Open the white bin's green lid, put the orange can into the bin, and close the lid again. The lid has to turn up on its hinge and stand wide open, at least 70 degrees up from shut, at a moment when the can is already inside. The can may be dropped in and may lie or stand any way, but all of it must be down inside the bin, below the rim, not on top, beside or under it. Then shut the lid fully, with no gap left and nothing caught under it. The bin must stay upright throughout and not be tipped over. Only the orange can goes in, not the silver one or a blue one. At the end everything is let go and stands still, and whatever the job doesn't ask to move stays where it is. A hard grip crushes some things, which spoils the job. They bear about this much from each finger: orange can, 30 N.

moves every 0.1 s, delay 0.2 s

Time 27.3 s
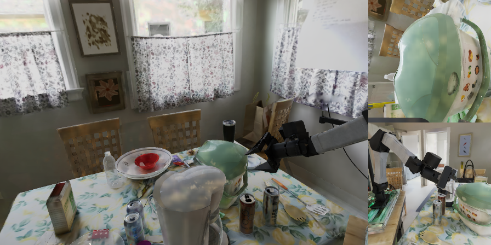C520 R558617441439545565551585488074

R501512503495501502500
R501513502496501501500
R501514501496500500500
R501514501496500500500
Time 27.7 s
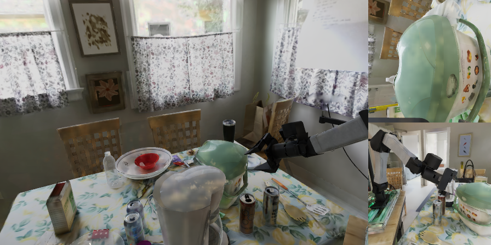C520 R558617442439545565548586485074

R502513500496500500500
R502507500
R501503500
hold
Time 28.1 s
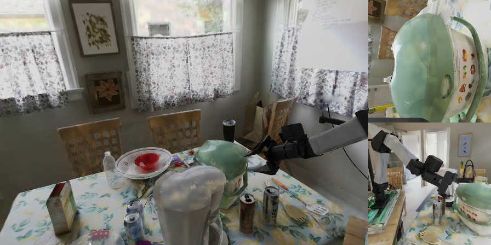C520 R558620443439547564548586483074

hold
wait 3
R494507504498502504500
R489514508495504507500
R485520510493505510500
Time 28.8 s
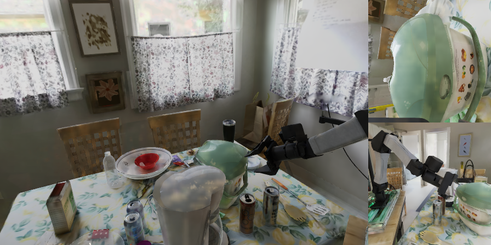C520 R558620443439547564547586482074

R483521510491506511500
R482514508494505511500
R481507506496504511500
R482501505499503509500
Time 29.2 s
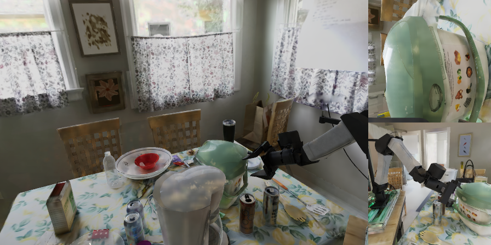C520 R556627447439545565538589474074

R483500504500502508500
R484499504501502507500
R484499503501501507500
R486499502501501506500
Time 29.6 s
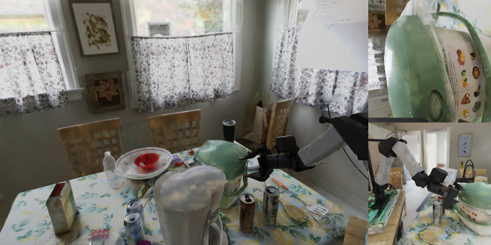C520 R553628450436539566528592473074

R488498501501501504500
R491495499
R492491498502500502500
R495482497503500502500
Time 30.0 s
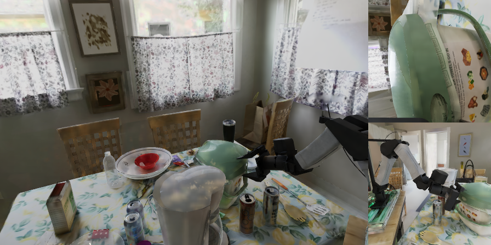C520 R550628451435535568523594473074

R496474496503500501500
R498466495504500502500
R498456495506500503500
R499446496509500505500
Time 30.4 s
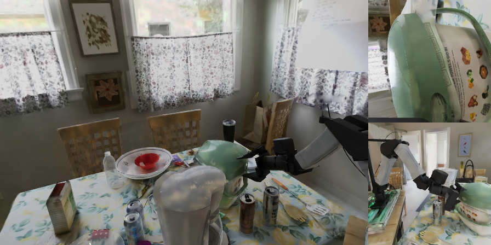C520 R550629451435536567522593471074

R499444495509499505500
R499456495507499504500
R498465495506499503500
R498471496505500503500
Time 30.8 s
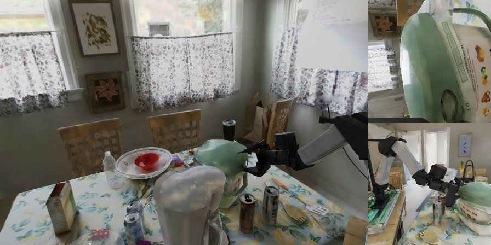C520 R550620451434533568520595474074

R498473497505500503500
R498473497505500503500
R498474496505500502500
R498477497505500502500
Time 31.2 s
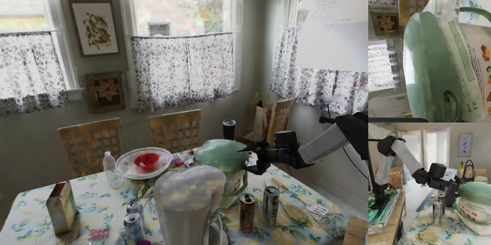C520 R550619451434532568519595475074

R499485498503500501500
R500497499
R500504499
R500505499
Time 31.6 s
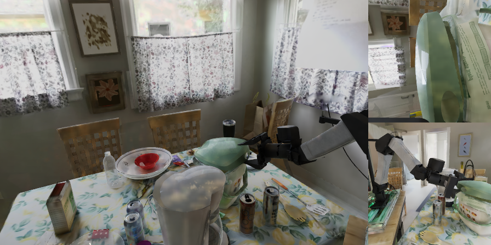C520 R550611450434527570517596479074

R500505499
R500505499
R500505499
R500505499
R500504499
R500504499
R500504499
R500504499
R500504499
R500504499
R500504499
R500504499
R500503500
R499502500
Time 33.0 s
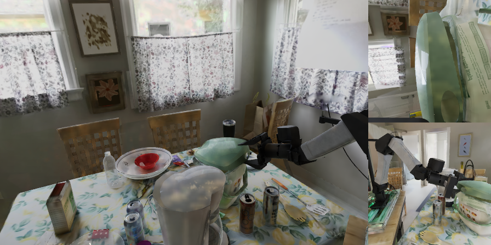C520 R550612450434527570517596479074

hold
R497489502502499502500
R495477504503499503500
R492462506506500506500
R488447508509499508500
R484429511513499511500
R482415512517499513500
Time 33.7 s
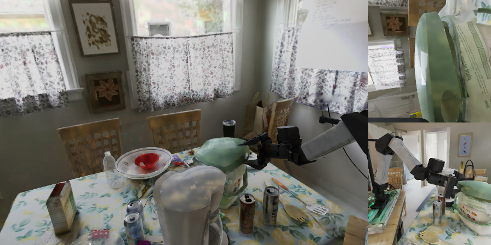C520 R550611450434527570516596479074

R487429509514500510500
R485431509511500508500
R481429511510500506500
R474423515511500505500
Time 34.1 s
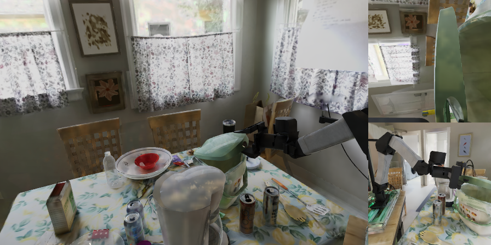C520 R545597453431514571509599489074

R470423516511500504500
R467434519509500503500
R465449522507501502500
R463464525504501501500
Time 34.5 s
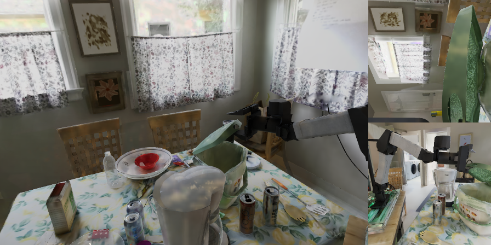C520 R537576457430505572505600498074

R462470526504501500500
R470478522503501500500
R479485517503501500500
R486491513
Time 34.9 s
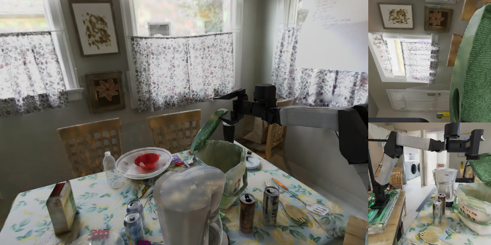C520 R525563464430502571504600501074

R489493511
R491494510
R491494509
R491494509
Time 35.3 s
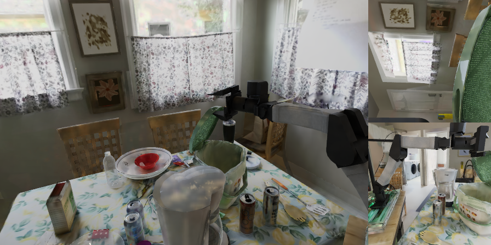C520 R520560467430502571504600502074

R492494508
R493494507503501500500
R496495506503501500500
R497496505
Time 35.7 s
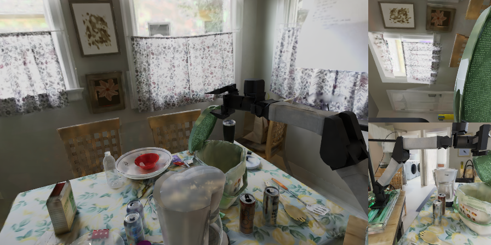C520 R518559468430502571504600502074

R498497504
R499497504
R499498504
R499498504
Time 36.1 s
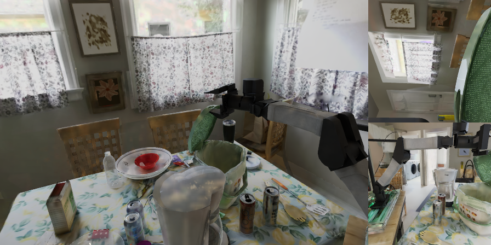C520 R517558469430501572504600502074

R499498503
R499498502
hold
hold
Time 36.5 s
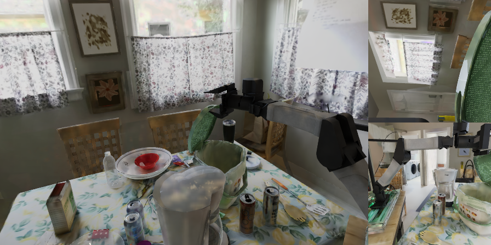C520 R517558469430500572504600504074

hold
hold
R502509499496501498500
R503519497492501496500
R505518493492500496500
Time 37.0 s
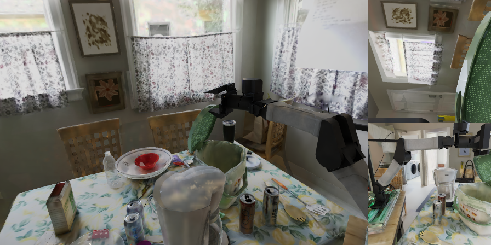C520 R517558470431501572505600504074

R506512487495499498500
R510505479497499499500
R514491472
R520486462500499499500
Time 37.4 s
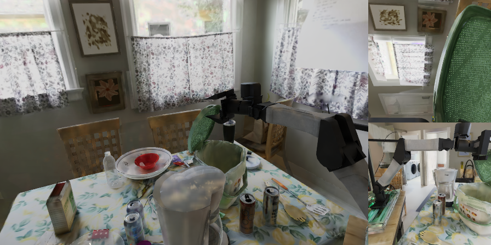C520 R517567470432509572509600496074

R523487455500498498500
R523493455499498497500
R521506458501497492500
R520519461503495487500
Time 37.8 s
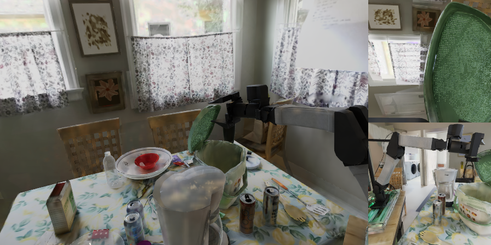C520 R522568461432513572511599493074

R515518469504495488500
R515522471506494485500
R516526468508493482500
R514519472507494486500
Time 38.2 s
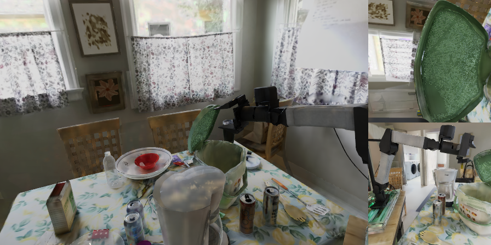C520 R527573452432519571522597495074

R514521470507493484500
R515525467508492482500
R513520471506493485500
R513522469507492483500
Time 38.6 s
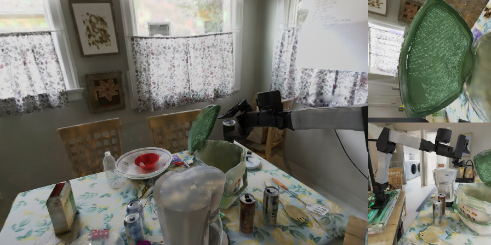C520 R531580447433526570537593502074

R514527466508492481500
R511522470506493485500
R512524470507493484500
R515528469508493481500
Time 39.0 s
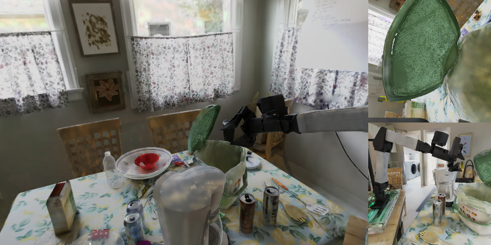C520 R534588440434533567552585510074

R514523472506494485500
R514525471507494483500
R517529469508494481500
R515524472507495485500
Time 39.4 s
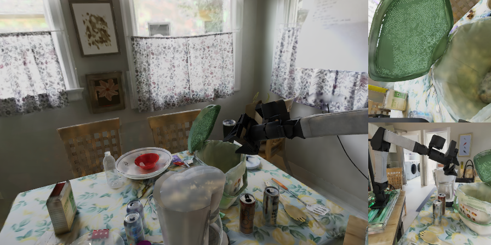C520 R536596434435539565564574518074

R515526472507494483500
R518530471508494481500
R515524474506495485500
R517527473506494483500
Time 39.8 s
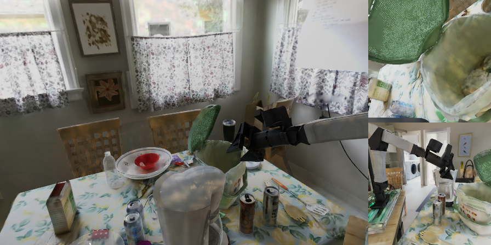C520 R539603428439545565574561526074

R519530471508494481500
R517525474506495485500
R517527473507495483500
R519528473508495481500
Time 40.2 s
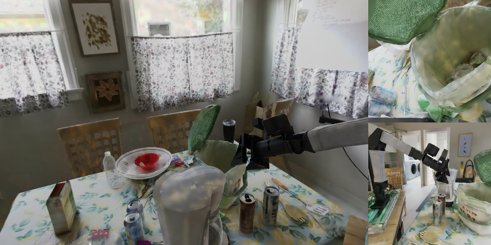C520 R543612421444552565582546534074

R516522477507495485500
R516523478507495485500
R518522480507496486500
R518524476506496485500
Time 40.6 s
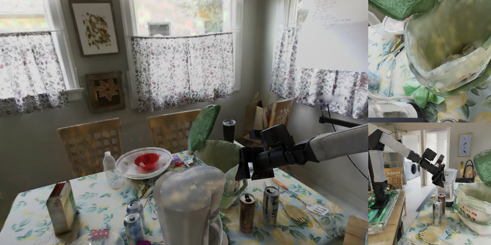C520 R545619415450557565586529541074

R514517481504497489500
R513513484504497491500
R513511486504497493500
R513514484504497493500
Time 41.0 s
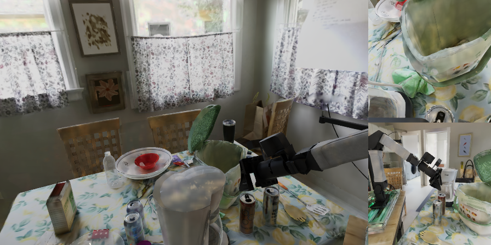C520 R548625411455560566588515545074

R512513484503497493500
R511512484502498494500
R511510485502498494500
R511510486502498495500
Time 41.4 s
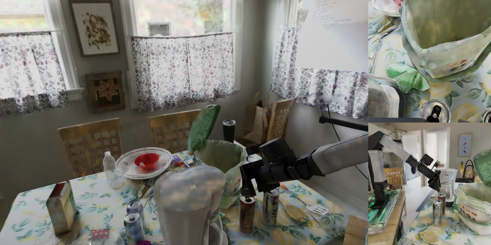C520 R550629409458560568588508548074

R511510486502498495500
R510508487501498496500
R509505488
R508503489
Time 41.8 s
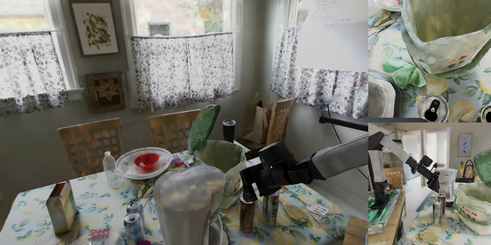C520 R551631408461561569587502549074

R507503489
R507504489
R507504489
R505503492
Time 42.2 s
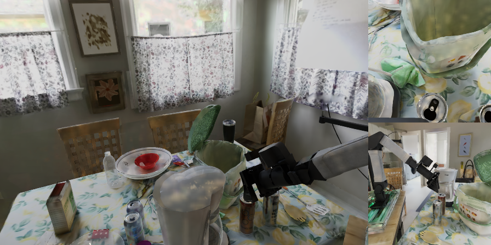C520 R551631407461561569587500549074

R502502495
R500502497
R499501498
hold
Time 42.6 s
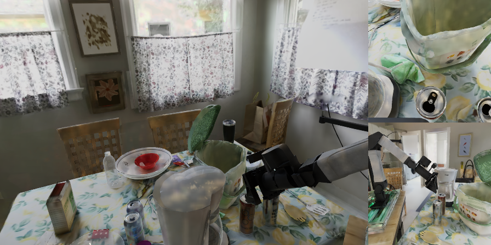C520 R553632405461562569587500549074

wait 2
R495509507
R491519514
R494522511
R497531510496500497500
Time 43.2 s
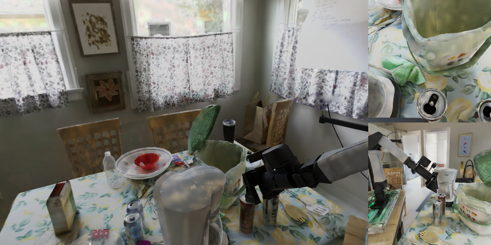C520 R552631407459559570587501550074

R496526514
R495526515
R500522512497501497500
R500516513498502498500
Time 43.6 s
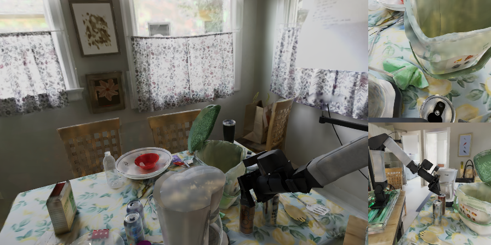C520 R548637409458559569586501551074

R498511516
R497511517
R497510517
R495507518
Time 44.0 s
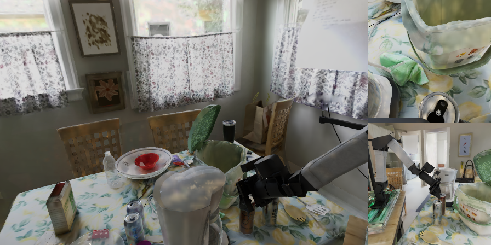C520 R548643409459561568586500552074

R495506518
R495507518
R497506517
R498504515
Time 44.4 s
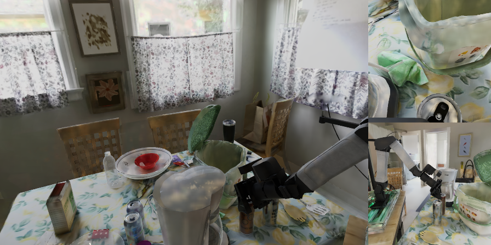C520 R547645411459562567586500551074

R498501514
R498500514
R498501513
R498501513
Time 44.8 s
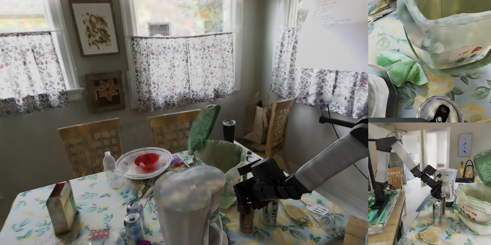C520 R547646412459562567586500551074

R500501510500501500495
R500501506500501500495
R500500503500500500489
R500500501500500500489
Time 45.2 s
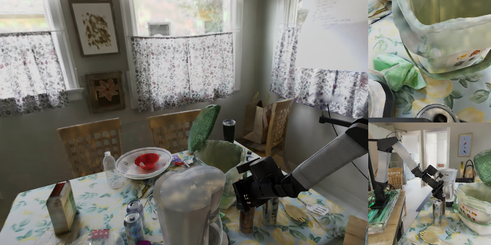C520 R547646415460561568586500550069

R500501500500500500489
R500500500500500500489
R500501500500500500495
R500500500500500500489
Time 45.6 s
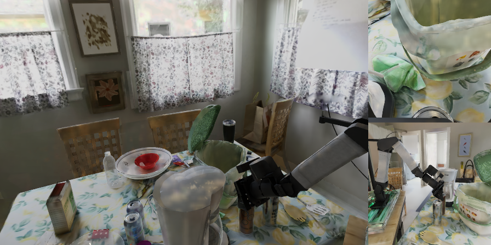C520 R546646415460561568586501550056

R500500500500500500495
R500501500500500500495
R500500500500500500495
R500500500500500500505
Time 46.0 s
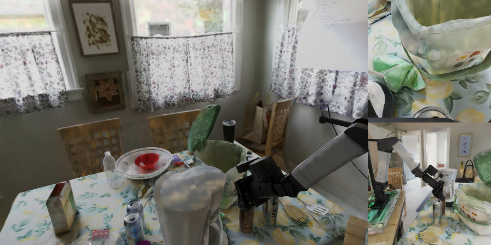C520 R546646415460561568586501550054

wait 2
R500477500
R500454500500498500500
R499431500502496501500
R495411505505495505500
R492427506507496507500
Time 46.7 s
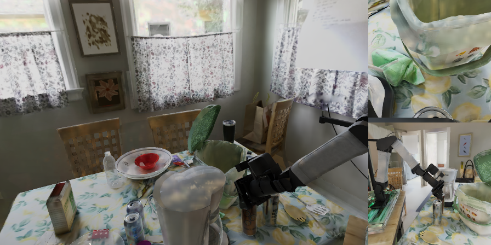C520 R548644413463567564586499551054

R494431504506495506500
R499438497502493502500
R499429500502491502500
R495414507505490505500
